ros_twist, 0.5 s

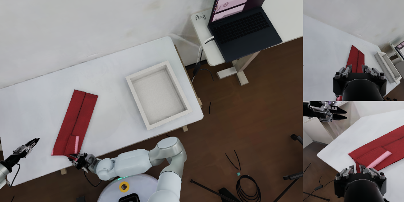R 386 175 28, 50 69 -52, 61 -71 -36, 22. L 511 280 159, 54 -69 -48, -33 -70 63, 35. Camera 167 -247 1382, 26 -8 -96, -34 -94 -1

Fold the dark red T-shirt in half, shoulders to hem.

right_twist: {linear: {x: -0.001, y: 0.001, z: -0.006}, angular: {x: 0.00, y: -0.01, z: 0.00}}
right_gripper: {position: 0.000}
left_twist: {linear: {x: 0.000, y: 0.000, z: 0.000}, angular: {x: 0.00, y: 0.00, z: 0.00}}
left_gripper: {position: 0.036}
